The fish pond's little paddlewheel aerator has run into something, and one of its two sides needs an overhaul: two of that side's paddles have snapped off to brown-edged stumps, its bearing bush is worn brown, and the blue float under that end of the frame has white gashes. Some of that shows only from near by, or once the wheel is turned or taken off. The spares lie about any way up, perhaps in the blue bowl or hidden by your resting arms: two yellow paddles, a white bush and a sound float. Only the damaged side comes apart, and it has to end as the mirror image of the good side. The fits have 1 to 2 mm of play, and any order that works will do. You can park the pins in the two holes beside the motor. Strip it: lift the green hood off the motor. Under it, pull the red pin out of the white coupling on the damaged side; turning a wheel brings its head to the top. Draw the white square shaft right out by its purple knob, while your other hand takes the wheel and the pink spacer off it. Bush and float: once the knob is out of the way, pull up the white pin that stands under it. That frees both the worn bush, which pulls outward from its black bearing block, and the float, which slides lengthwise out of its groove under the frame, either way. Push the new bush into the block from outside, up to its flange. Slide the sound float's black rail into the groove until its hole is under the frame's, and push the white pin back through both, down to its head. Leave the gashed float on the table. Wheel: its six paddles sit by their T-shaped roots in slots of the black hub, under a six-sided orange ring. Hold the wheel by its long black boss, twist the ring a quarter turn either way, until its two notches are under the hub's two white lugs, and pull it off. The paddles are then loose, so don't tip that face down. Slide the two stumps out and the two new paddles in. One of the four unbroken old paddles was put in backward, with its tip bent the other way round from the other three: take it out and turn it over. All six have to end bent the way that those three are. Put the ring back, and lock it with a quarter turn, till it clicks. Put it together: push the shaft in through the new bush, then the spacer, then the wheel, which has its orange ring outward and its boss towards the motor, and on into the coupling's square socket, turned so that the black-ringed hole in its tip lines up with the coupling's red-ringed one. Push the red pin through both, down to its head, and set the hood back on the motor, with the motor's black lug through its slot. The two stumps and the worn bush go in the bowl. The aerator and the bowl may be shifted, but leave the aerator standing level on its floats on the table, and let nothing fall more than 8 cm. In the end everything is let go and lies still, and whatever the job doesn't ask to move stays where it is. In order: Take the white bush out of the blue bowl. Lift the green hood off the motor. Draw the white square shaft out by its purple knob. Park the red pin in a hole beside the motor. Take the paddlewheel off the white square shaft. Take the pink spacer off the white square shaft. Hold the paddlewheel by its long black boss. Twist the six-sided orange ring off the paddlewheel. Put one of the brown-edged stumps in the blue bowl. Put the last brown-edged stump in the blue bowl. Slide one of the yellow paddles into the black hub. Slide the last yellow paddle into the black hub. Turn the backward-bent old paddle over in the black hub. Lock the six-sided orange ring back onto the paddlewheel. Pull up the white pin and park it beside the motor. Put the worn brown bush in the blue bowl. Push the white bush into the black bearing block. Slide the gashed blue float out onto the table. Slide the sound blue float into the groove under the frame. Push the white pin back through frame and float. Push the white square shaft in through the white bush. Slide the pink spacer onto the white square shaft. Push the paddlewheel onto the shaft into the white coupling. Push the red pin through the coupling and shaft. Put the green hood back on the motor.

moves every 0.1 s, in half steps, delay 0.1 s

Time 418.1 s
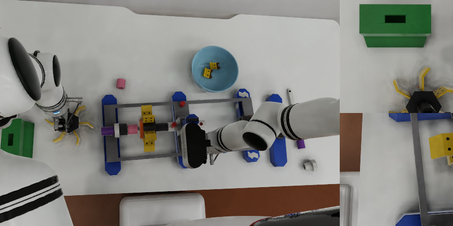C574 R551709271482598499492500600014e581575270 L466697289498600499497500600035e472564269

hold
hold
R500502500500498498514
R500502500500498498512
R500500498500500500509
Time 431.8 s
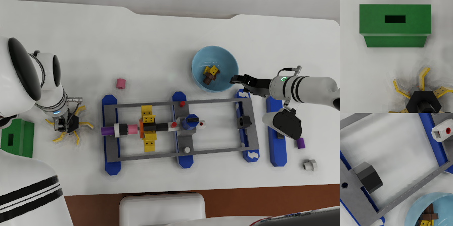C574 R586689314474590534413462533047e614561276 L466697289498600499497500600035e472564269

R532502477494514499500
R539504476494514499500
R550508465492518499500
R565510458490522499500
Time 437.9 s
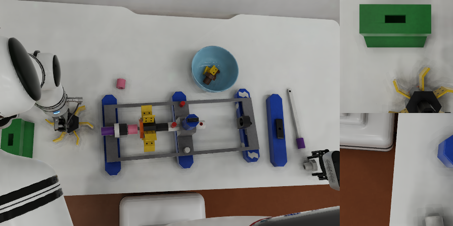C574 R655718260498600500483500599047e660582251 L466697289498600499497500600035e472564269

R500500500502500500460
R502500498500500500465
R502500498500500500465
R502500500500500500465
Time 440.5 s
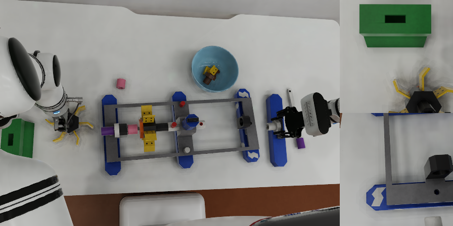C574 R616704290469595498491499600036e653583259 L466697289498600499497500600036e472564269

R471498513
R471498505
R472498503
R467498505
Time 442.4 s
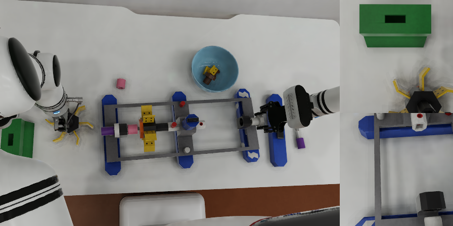C574 R604704293466594497491500600036e648585263 L466697289498600499497500600036e472564269

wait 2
R496498502
R492498501
R486500501
R484500498
R480500496
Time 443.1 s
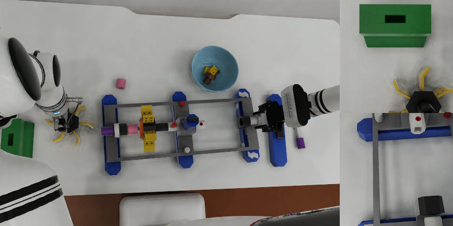C574 R602703293466594498492500600036e647585264 L466697289498600499497500600036e472564269

R482500496
R482500498
R484500498
R484500498
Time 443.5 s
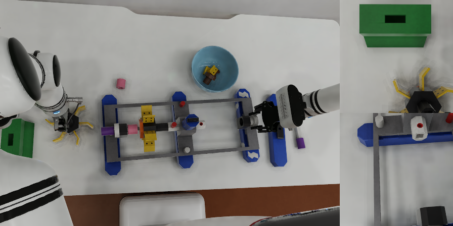C574 R599703292466594498492500600036e645584265 L466697289498600499497500600036e472564269

R484500498
R488500499
R492500499
hold
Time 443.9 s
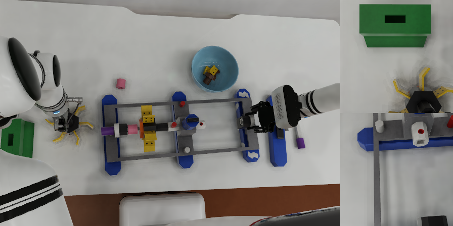C574 R597703292466594497492500600036e644584266 L466697289498600499497500600036e472564269

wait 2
R498500500500500498514
R498500500500500498511
R498500500500498500509
hold
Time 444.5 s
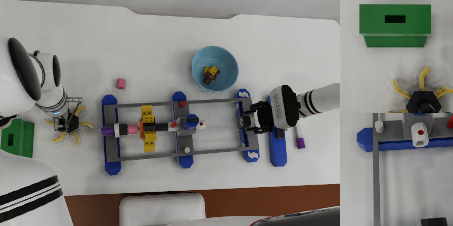C574 R596703292467594498491499600045e643584266 L466697289498600499497500600036e472564269

hold
hold
hold
hold
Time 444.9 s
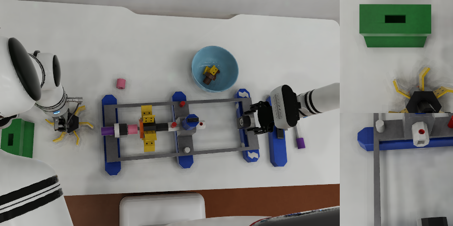C574 R596703292467594497491500600045e644583266 L466697289498600499497500600036e472564269

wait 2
R512464501500502500500
R524430500
R528440499502520496500
R522466486501536494500
R512486477502534496500
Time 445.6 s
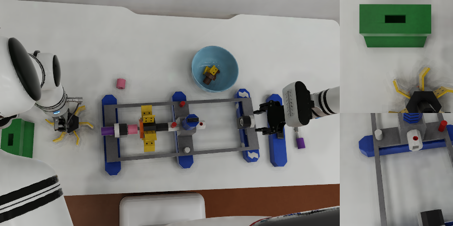C574 R600695289468595499502502600045e647574265 L466697289498600499497500600036e472564269

R506492484504534496500
R504496480502536496511
R500494484502536496511
R496496483502534496507
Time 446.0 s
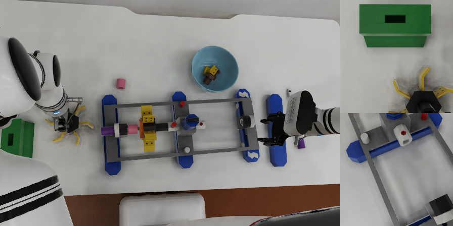C574 R602694283472596507530502595052e643565267 L466697289498600499497500600036e472564269

R492498479502534498500
R492502477502534498500
R496506476502536498500
R497508474502536500500
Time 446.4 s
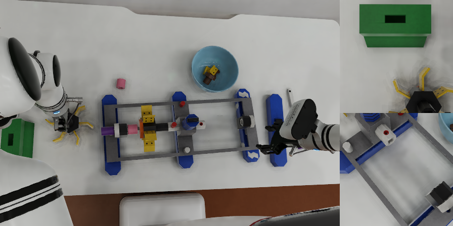C574 R602695278477596515555500584056e632563272 L466697289498600499497500600036e472564269

R499510470502538500500
R501514468502538500500e471538511
R503518466500538500500
R501522466502536500500
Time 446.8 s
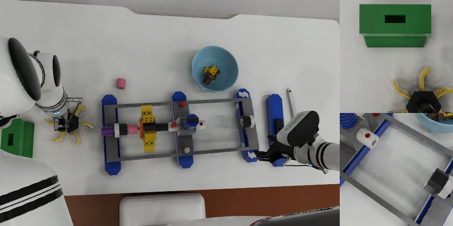C574 R603697272482596522576499565056e626569274 L466697289498600499497500600036e472564269

R501522466502538502500
R502526460500538504500
R504526462499538506500
R501516474498522504500
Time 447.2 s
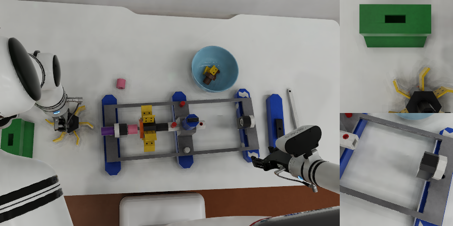C574 R603701266487595528591500542056e625580274 L466697289498600499497500600036e472564269

R502514478500520502500
R500514484504524500500
R503516474502524500500
R500510484502514502500
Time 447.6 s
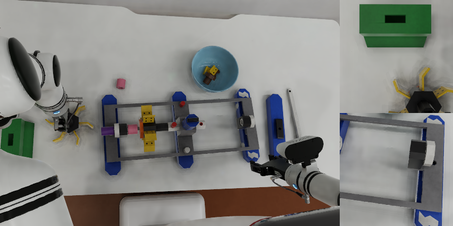C574 R604704262491595531596501527056e627589272 L466697289498600499497500600036e472564269

R501508488502510500500
R499508490502512500500
R499510486502516500500
R501510488502516500500
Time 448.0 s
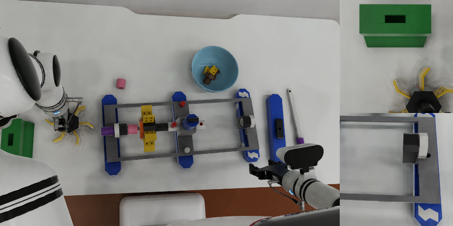C574 R604706260493594533598501518056e627595270 L466697289498600499497500600036e472564269

R499510486502514500500
R501506492502510500500
R500504496
hold
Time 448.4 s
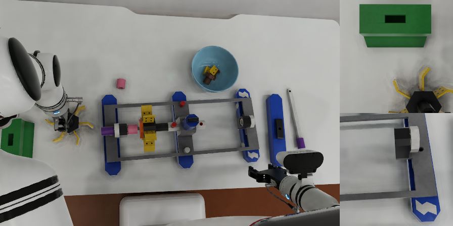C574 R604707258496594534600501510056e627600268 L466697289498600499497500600036e472564269

hold
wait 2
R498514524
R496524544
R497522552
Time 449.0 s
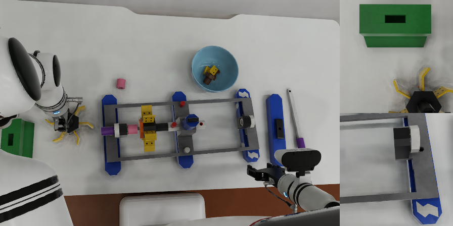C574 R604709260496594534600501509056e627600268 L466697289498600499497500600036e472564269

R499514534
R500516522
R498520516
R499520512
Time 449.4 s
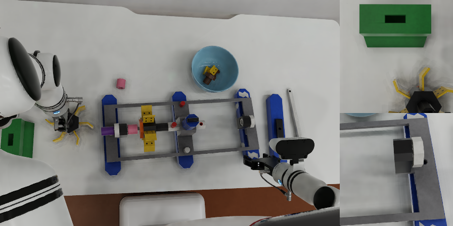C574 R604713267496594535600501509056e626598269 L466697289498600499497500600036e472564269

R497518506
R497516506
R498512504
R500512504
